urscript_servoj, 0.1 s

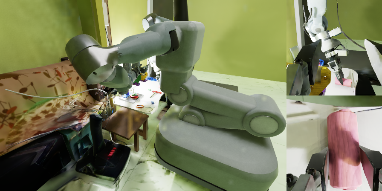R joints -137 -74 4 92 -33 30 46, 220 -367 20, -44 32 -84, 16 95 27, 34. L joints -6 -12 86 -130 -55 -34 23, 227 -22 318, 8 -99 8, -100 -8 3, 49. Camera -223 800 567, 44 -77 -46, -87 -49 -1
servoj([-2.3962, -1.2848, 0.0754, 1.6035, -0.5779, 0.5251, 0.8006]) # right
rq_move(171) # right
servoj([-0.1046, -0.2177, 1.4949, -2.2643, -0.9668, -0.5922, 0.4028]) # left
rq_move(131) # left

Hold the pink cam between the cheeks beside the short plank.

servoj([-2.3707, -1.2889, 0.0671, 1.6220, -0.5860, 0.5281, 0.8038]) # right
rq_move(255) # right
servoj([-0.1472, -0.2504, 1.4544, -2.2499, -0.8634, -0.5880, 0.4057]) # left
rq_move(134) # left
